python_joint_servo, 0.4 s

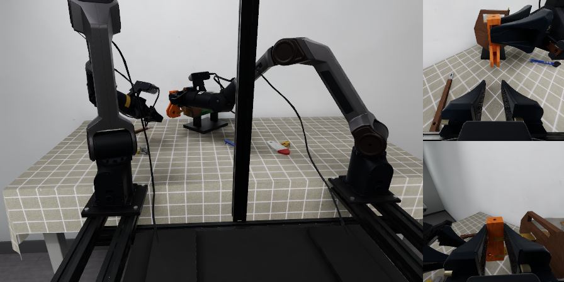R joints 51 131 -82 14 -42 -8, 413 176 160, 73 68 -6, 68 -73 -2, 28. L joints 22 102 -39 90 -54 -40, 361 245 99, 58 -62 -52, -73 -68 1, 29. Camera -560 126 375, 92 -8 -37, -8 -100 0
right.servo_j([0.891, 2.288, -1.427, 0.237, -0.725, -0.146])
right.gripper.move(0.028)
left.servo_j([0.382, 1.780, -0.682, 1.572, -0.951, -0.695])
left.gripper.move(0.029)

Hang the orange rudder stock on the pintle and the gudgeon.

right.servo_j([0.885, 2.274, -1.435, 0.239, -0.753, -0.153])
right.gripper.move(0.000)
